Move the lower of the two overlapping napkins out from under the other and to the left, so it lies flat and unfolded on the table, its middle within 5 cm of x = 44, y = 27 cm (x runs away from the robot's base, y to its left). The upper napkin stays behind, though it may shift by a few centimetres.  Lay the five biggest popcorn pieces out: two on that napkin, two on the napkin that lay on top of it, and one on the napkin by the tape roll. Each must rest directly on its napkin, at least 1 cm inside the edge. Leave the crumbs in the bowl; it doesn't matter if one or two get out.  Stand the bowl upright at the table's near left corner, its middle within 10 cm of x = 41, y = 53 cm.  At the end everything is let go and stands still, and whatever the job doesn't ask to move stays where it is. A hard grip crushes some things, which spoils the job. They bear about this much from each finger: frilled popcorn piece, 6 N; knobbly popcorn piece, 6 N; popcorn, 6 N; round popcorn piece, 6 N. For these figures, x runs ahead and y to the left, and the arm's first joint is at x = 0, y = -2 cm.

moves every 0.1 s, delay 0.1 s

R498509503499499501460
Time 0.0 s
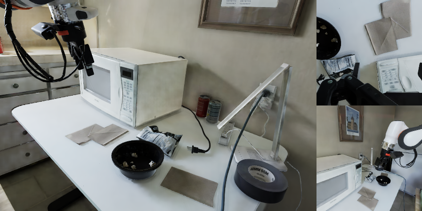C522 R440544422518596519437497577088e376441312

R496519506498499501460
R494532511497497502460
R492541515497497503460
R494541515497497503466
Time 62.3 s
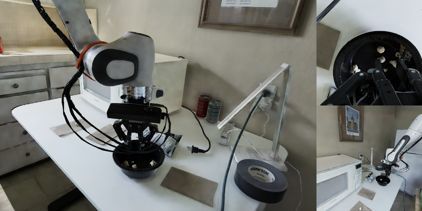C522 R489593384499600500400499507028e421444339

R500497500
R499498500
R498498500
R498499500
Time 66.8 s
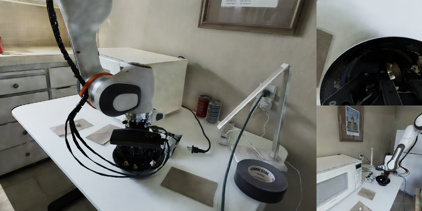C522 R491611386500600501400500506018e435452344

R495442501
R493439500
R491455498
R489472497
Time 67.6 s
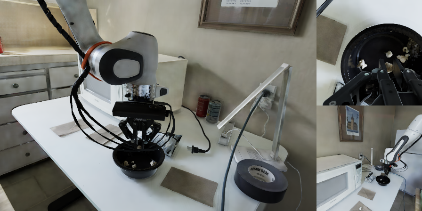C522 R491593386500600500400500507018e423445340

R494496499
R498495500
R500496500
hold
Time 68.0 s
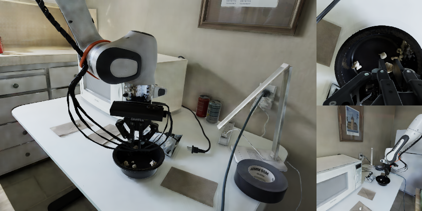C522 R489592386499600500400499506018e422445339

hold
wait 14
R493502507500503500500
R485502514500505499500
R473502523500508499500
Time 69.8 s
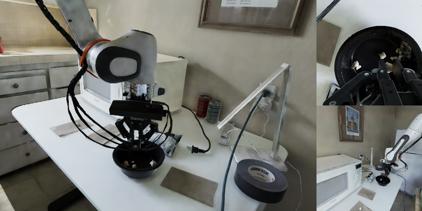C522 R489592386498600500400498508018e421444340

R464502529500510499500
R464501528500510499500
R464500528500511498500
R464499527501512497500
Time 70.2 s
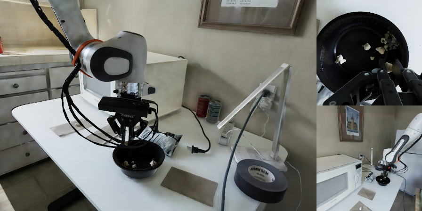C522 R479594394497600499401497515018e420444342

R463498527501512497500
R461497528501512497500
R461497528500512497500
R461496528500512497500
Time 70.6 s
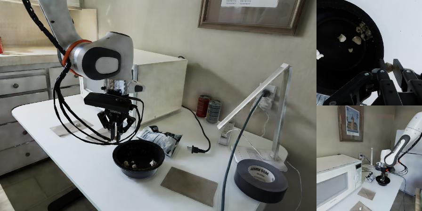C522 R468595403496600499403496526018e418444344

R474495518501509497500
R474496518501509496500
R473496519501510496500
R467497523500511497500
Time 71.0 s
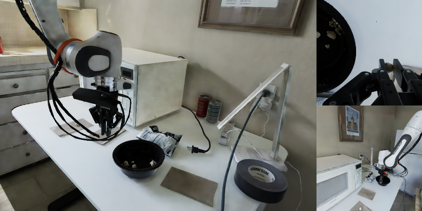C522 R457595411496600500407496537018e415444347

R463497527500511497500
R462498528500511497500
R462499529500511497500
R475500521500508497500
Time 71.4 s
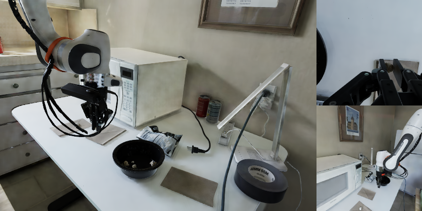C522 R445595419496600500412497546018e413444349

R476501523501508497500
R475502526501510497500
R470502531501511498500
R465503535501511498500
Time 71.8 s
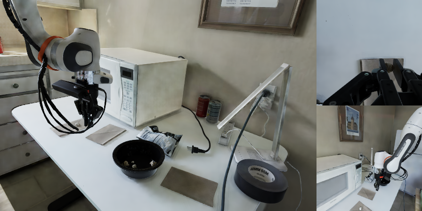C522 R437595424498600500416498554018e411444351

R463503536501511498500
R463504536500511498500
R463505536500512499500
R464505535500512499500
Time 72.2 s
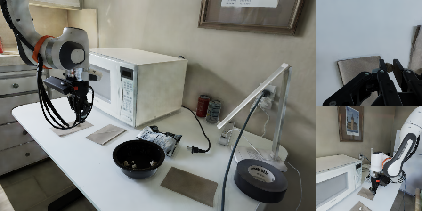C522 R426595433498600501422498562018e410446355

R464505534499512499500
R466511533499511498500
R467516532499511498500
R472519528498511498500
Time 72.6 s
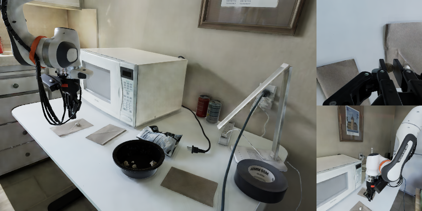C522 R412597443498600502430497571018e410449361

R480526522498510498500
R489530517499509498500
R495530514499508498500
R498524511500506498500
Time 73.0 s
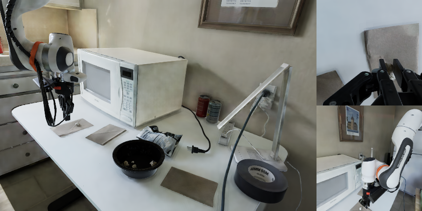C522 R406604447498600500437499578018e411453369

R500521510501505498500
R501518509501503498500
R501516508501503498500
R501515507501502498500
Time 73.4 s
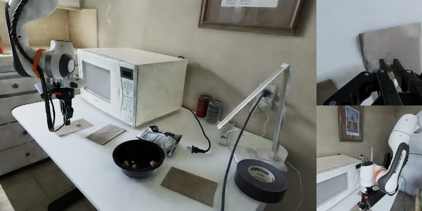C522 R405608448497600499440499580018e412456373

R501514507502502497500
R501513506502501497500
R501513505
R501511505
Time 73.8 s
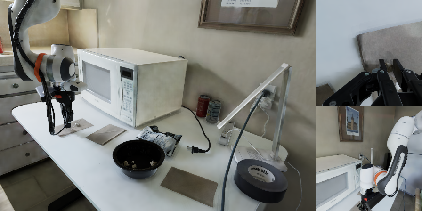C522 R405612448498600499441499581018e412458376

R501508506
R502506506
R502504506
R501503505
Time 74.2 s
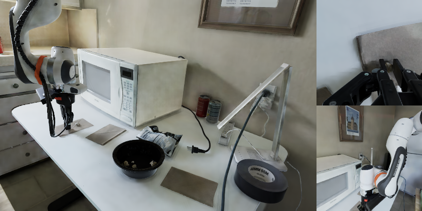C522 R405614448498600499441499581018e412459377

R501502505
R501502505
R501502504
R500502502
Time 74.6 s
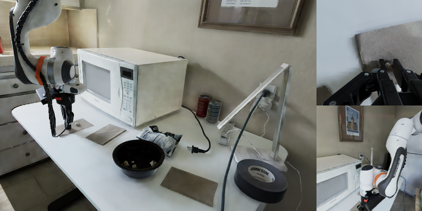C522 R405614449499600500441499581018e412460377

hold
hold
hold
hold
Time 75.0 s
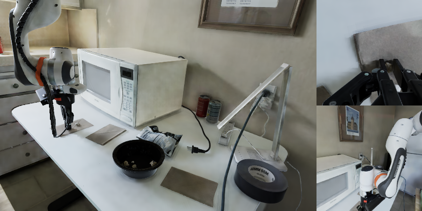C522 R406614450500600501441499581018e412460378

hold
hold
R500499500500500500508
R500499500500500500508
R500499500500500500506
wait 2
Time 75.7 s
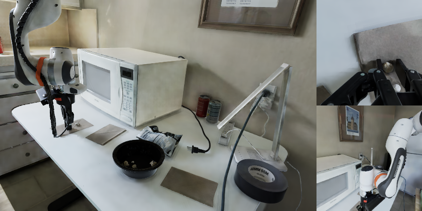C522 R406614450500600501441499581026e411459377

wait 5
R500490499
R500480499
R502464497
R505452493499501501500
R519446480498502501500
R532446466498502501500
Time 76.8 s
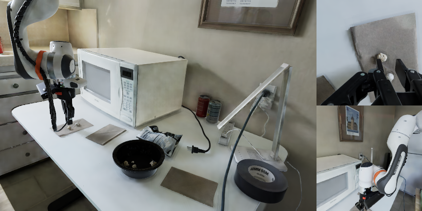C522 R406607452500600502442498582026e411456373

R539460457
R541474452498501500500
R537486452497501501500
R522493463
